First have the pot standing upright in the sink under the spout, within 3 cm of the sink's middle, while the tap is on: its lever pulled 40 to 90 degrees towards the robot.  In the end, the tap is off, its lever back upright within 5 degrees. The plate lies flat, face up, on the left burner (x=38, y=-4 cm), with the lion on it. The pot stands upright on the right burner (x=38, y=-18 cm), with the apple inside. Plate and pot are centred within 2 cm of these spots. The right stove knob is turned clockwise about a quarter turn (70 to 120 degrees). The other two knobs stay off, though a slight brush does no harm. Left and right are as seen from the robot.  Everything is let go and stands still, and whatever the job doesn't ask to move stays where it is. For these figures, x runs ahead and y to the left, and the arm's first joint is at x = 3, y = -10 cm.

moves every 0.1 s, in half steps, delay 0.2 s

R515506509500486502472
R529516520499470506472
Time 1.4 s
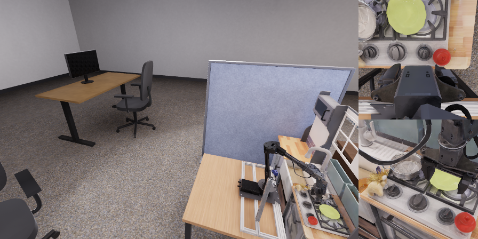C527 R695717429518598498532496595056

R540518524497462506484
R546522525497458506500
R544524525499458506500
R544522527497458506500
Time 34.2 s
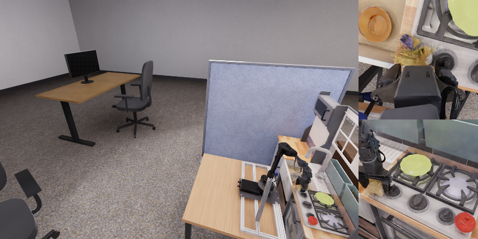C527 R708746474503600500507500600056

hold
R500502500500500500460
R500500500500500500460
R500500500500500500460
R500500500500500500465
R500500500500500500465
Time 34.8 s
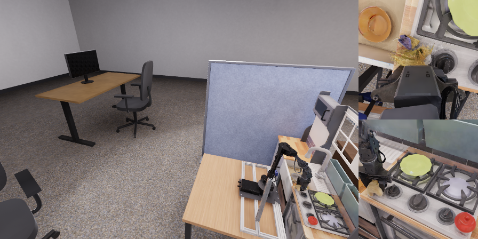C527 R708746474503600500507499600036

R500500500500500502465
R500480500
R500458500
R510430492
R525408484
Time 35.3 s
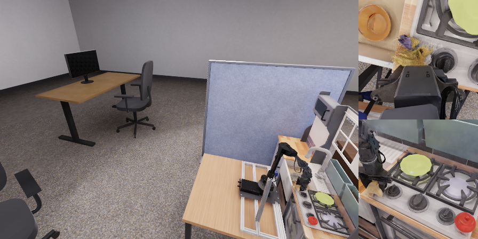C527 R707745473501600500507500600036

R523436488
R511474496
R500494500
R500496500
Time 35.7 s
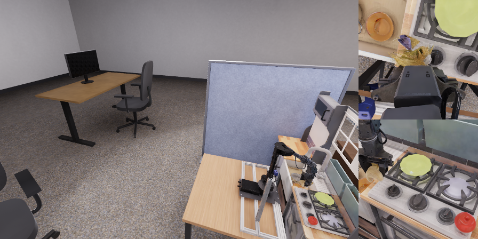C527 R710733472502600500507499600036

R502496500
R500494498
R500496498
hold
hold
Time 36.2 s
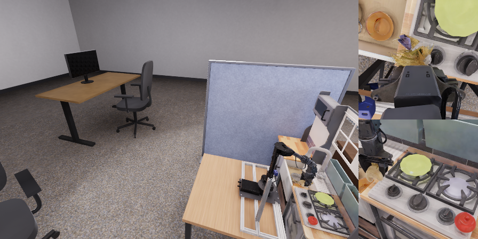C527 R710733472501600500507499600036

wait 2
R520500481
R538500462
R551502449
R551504447
R551504447
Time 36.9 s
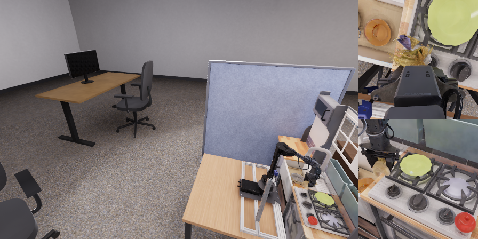C527 R715731467503600500506499600036

R531504465
R529508467
R533508466
R535510464
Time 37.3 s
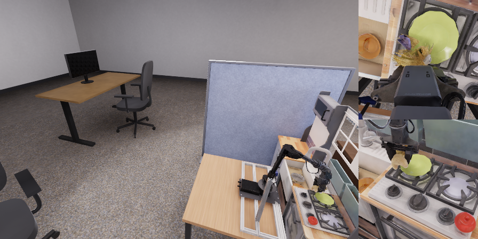C527 R724732459502600500507499600036

R521508476
R510518488
R505524493
R505526493
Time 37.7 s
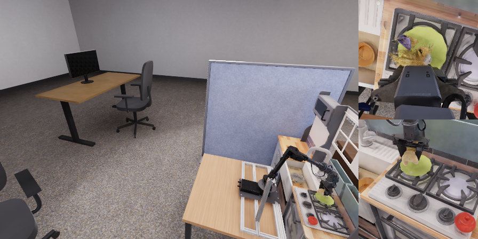C527 R729733453502600500508499600036

R505522493
R505520495
R505520497
R505518497
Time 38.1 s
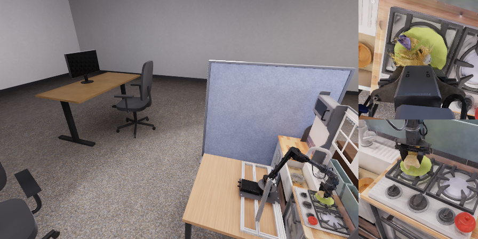C527 R729737452500600501508499600036

R505520495
R505514495
R503508496
R500504498
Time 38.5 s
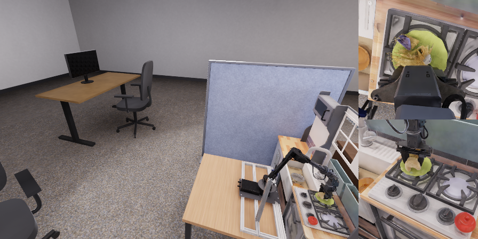C527 R730739452500600501508499600036

R502504498
R502504498
R502504498
R500504498
hold
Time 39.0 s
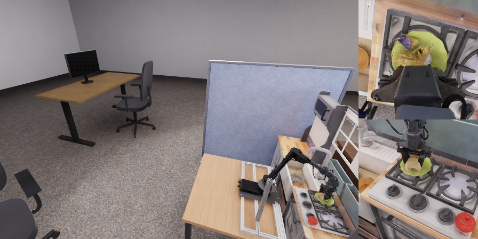C527 R730740452501600501508499600036

R500502500500500498519
R500502500500500498519
R500500500500500500516
hold
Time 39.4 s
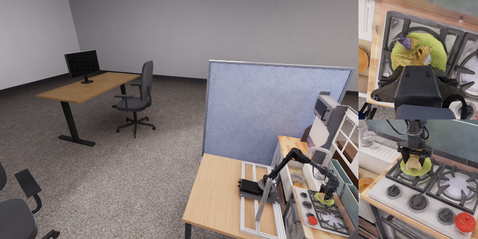C527 R731740451502600500507499600044

hold
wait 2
R500476500
R500454500
R495428513
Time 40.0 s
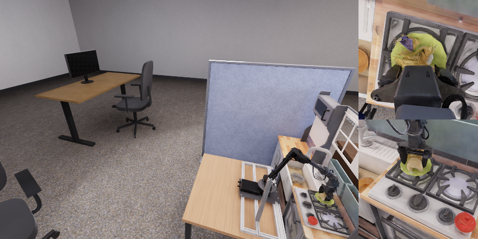C527 R731740451502600500507499600053

R499406526
R502436521
R503474515
R500494510
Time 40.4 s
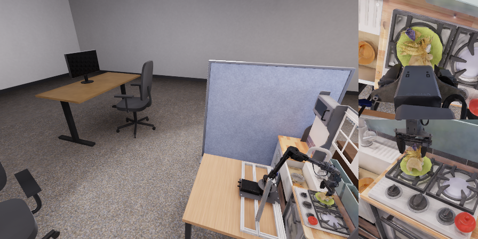C527 R730728452501600501508499600053

R498496508
R498496508
R499496506
R499498504
R501498504
hold
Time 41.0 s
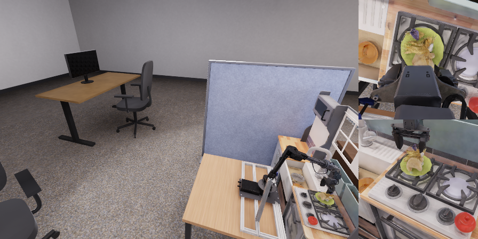C527 R730726453502600501507499600053

hold
hold
hold
R505506525499504494460
R511512551498506489460
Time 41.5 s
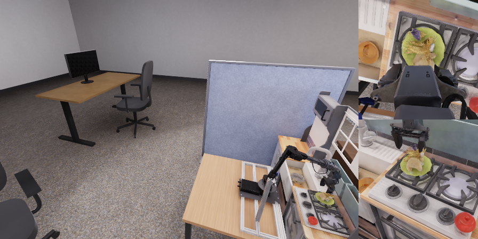C527 R730726454502600501507499600053

R517514570497504485467
R514518574497504485486
R513518572497504483500
R507512546498502489500
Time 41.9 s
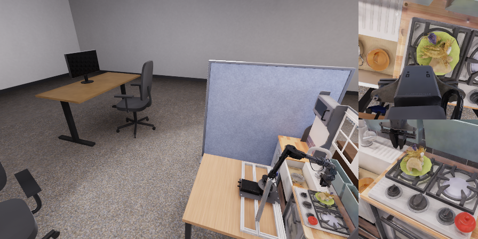C527 R733727464508600500513499599007

R507512546498502489500
R512516555497506485500
R512520574497504485500
R507516550498500491500
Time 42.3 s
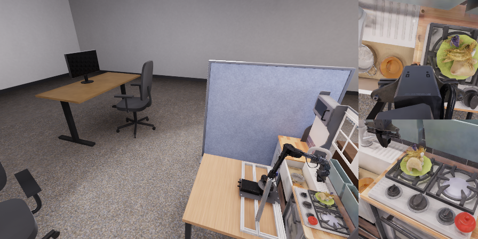C527 R735729475518598498518499598003

R507520546498500491500
R516520556496506487500
R517522572497504485500
R508518552498500489500
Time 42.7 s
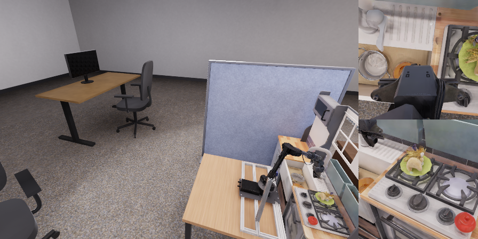C527 R737731485525597495523499597003

R515528539499498494500
R525544537
R523550539501498496500
R517540528
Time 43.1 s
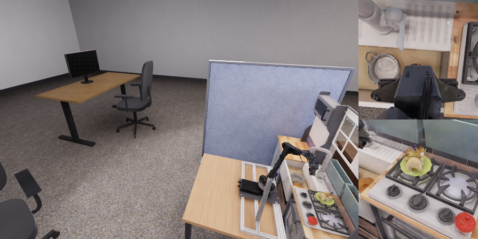C527 R740736495529595493525499597003

R515530517
R521518506
R522512500
R523500498
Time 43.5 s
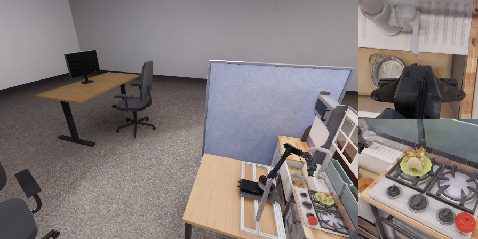C527 R743743500530595493525499597003

R520494494
R518482493
R514476490
R518472489
